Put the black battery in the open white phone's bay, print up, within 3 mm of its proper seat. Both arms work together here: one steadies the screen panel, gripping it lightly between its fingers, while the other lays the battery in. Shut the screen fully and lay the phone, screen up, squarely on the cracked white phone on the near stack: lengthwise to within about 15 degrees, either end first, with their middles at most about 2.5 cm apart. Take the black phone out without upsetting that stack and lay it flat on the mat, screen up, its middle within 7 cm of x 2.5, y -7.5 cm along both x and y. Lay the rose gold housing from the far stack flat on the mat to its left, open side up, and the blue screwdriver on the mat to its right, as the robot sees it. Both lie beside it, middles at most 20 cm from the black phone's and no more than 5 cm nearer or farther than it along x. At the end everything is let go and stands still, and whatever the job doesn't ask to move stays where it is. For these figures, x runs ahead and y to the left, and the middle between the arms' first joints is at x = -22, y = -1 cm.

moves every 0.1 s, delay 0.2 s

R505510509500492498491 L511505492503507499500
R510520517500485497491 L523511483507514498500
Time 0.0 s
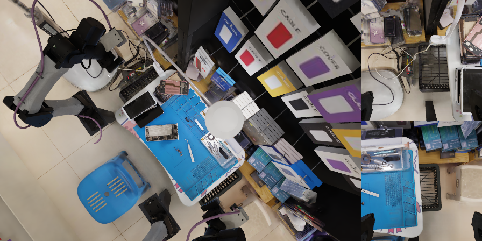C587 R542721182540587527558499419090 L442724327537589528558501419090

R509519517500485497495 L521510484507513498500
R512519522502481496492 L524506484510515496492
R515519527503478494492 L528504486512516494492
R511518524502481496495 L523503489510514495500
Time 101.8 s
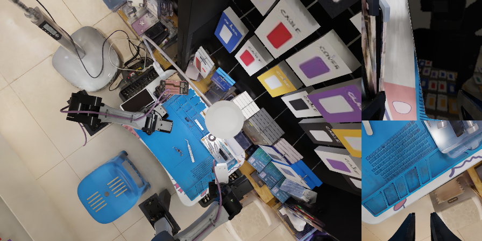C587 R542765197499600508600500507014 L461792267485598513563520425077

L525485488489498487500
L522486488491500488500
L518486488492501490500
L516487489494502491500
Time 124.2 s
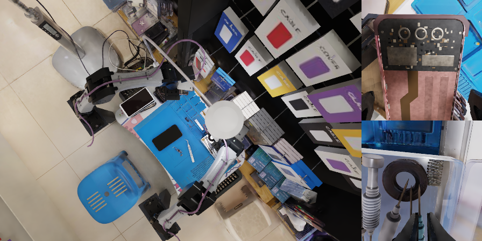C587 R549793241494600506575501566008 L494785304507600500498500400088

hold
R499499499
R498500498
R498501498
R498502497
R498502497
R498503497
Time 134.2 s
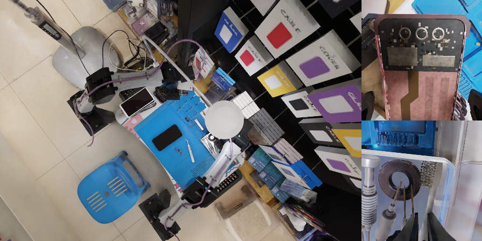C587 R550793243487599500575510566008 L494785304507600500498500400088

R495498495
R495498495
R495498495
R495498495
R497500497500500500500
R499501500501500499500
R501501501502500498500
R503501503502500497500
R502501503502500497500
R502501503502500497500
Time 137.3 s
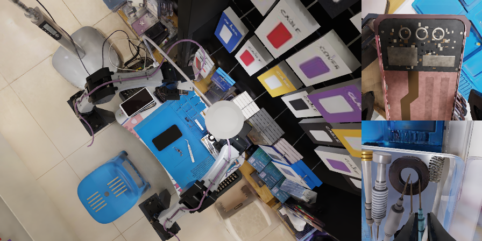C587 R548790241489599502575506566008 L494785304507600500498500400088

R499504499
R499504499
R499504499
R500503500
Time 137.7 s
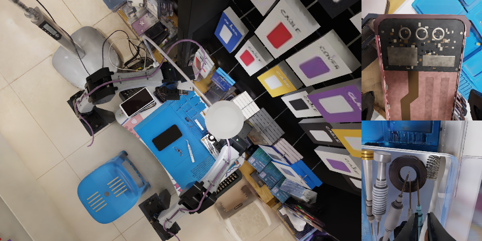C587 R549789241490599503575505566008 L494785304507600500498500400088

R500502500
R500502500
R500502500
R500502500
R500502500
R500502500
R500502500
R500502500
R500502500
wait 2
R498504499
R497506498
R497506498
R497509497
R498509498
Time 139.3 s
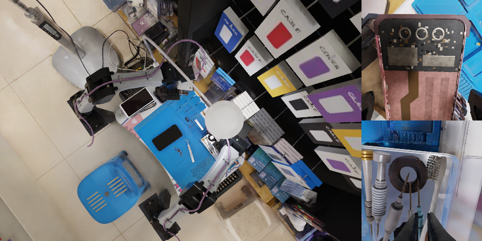C587 R548790241490599503575506566008 L494785304507600500498500400088

R498507498
R499505499
R499503499
R499502499
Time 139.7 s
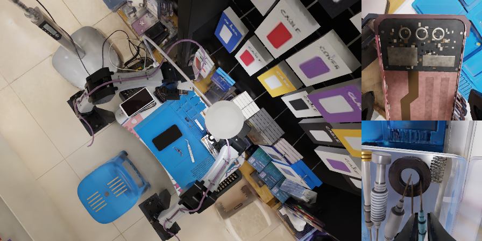C587 R548792241490599503575506566008 L494785304507600500498500400088

R499502499
R499502498
R498502498
R499501499
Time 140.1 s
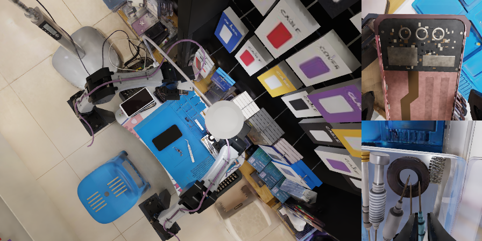C587 R548792241490599503575506566008 L494785304507600500498500400088

hold
R501497501
R501497501
R500497501
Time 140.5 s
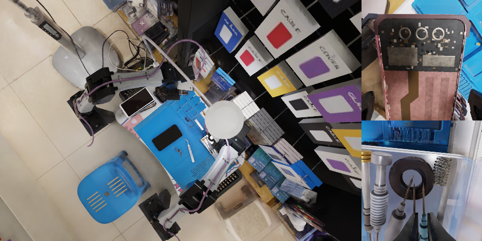C587 R548793240489599502575507566008 L494785304507600500498500400088

R500497501
R500497501
R501497501
R501497501
R501497501
R500497501
R500497501
R501497500
R501497500
R500497501
R500497501
R500497501
R500498501
R500499501
R500500500
R501501501
R500502500
R500502501
R500503501
R500505500
R500505500
R500506500
R499507499
R499508499
R498509498
R498510498
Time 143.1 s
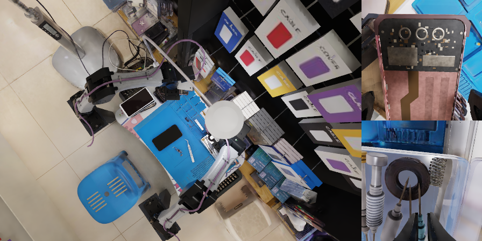C587 R548793241490599503575505566008 L494785304507600500498500400088

R498511497
R498511498
R498512497
R498512497499500501495 L500500500500500500495
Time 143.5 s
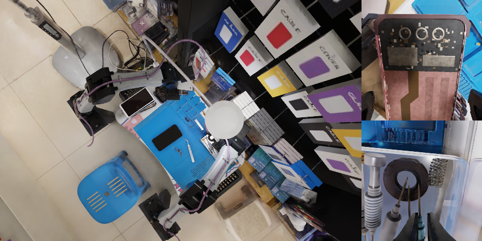C587 R548794241490599503575505566008 L494785304507600500498500400088

R500500500500500500495 L500500500500500500495
L500500500500500500491
L500500500500500500491
L500500500500500500491
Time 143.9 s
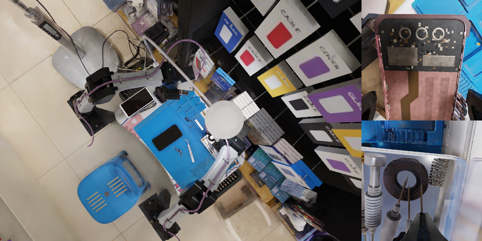C587 R548794241491599504575505566000 L494785304507600500498500400082

L500500500500500500491
L500500500500500500491
L500500500500500500491
L500500500500500500491
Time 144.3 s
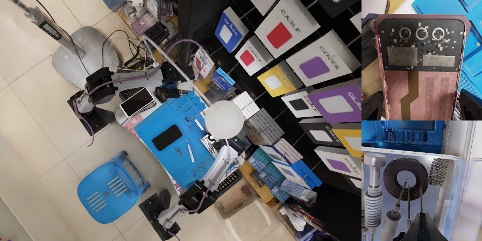C587 R548793241491599504575504566000 L494785304507600500498500400069

R499502499 L500500500500500500495
R499501498 L500500500500500500495
R500500498 L500500500500500500495
R500500498500500500510 L500500500500500500506
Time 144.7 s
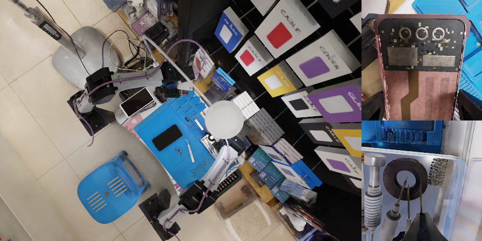C587 R548793241491599504575504566000 L494785304507600500498500400067

R500500498500500500510
R499500499500500500508
hold
hold
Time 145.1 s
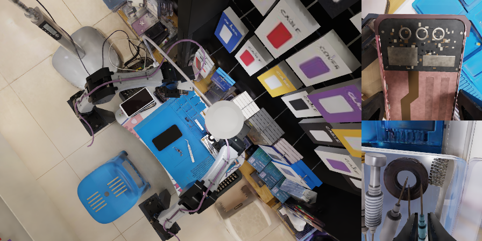C587 R548793241491599504575505566009 L494785304507600500498500400067

hold
hold
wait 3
R501498501
R501498501
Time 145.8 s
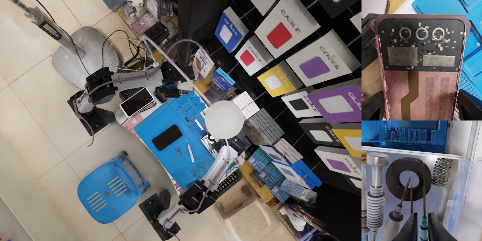C587 R548794240490599503575505566010 L494785304507600500498500400067

hold
hold
hold
hold
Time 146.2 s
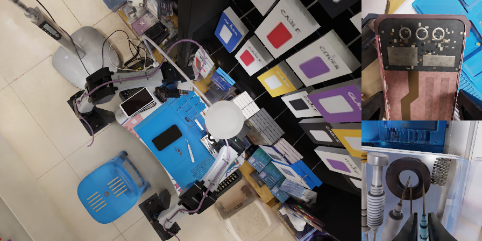C587 R548793241491599504575505566010 L494785304507600500498500400067

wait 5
R500502500
R500503500
R499505500
R499507500
R500507500
R501507501
R501506501
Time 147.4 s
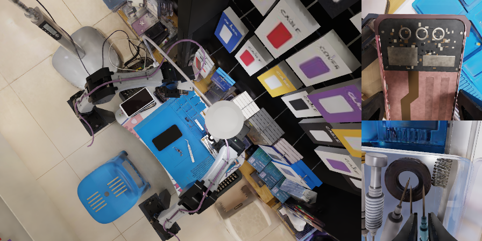C587 R548794241491599504575505566010 L494785304507600500498500400067

R500506500
R499506499
R499506499
R499505499499500501495
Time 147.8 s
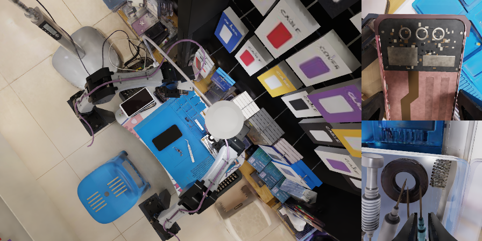C587 R548795241491600505575504566010 L494785304507600500498500400067

R499504499499500501495
R499504499499500501495
R499504500499500501495
R499504499499500501495
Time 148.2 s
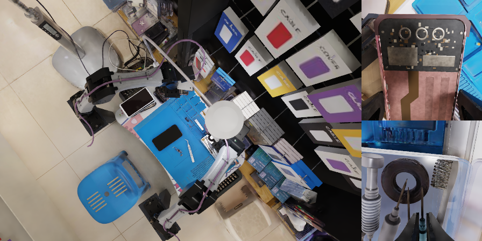C587 R548795241491600504575504566006 L494785304507600500498500400067

R500504499499500501506
R500504499
R499504500
R499504500
R499504500
R500503499
R499503500
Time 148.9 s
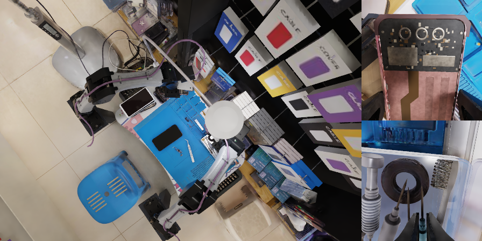C587 R548795241491600504575504566007 L494785304507600500498500400067

R499503500
R499503500
R500503499
R500503499
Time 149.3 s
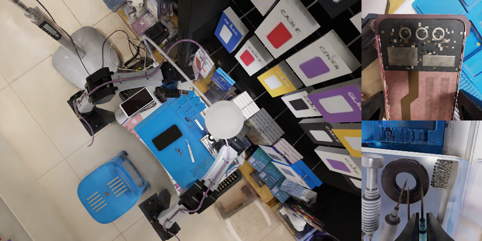C587 R548795241491599504575504566007 L494785304507600500498500400067

R499503500
R499503500
R499503500
R500503499
R500499499 L500487498
R500495499 L499474495
R499492500500503500500 L497471485500494500500
R499489500500506500500 L496470475500488499500
R498486499500511500500 L493480463500481499500
R498482499500514500500 L491492454500476500500
R498477498500515499500 L487503451500473502500
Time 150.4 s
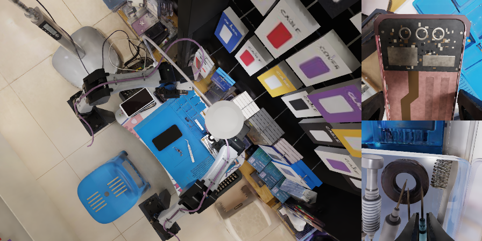C587 R548795241490599504577505564007 L493778301508600501505501400067

R498472498501515499500 L489506454500470501500
R499472499501511498500 L494503472501476500500
R498466498502509498500 L493503475501477498500
R498460498502508497500 L490506473501477498500
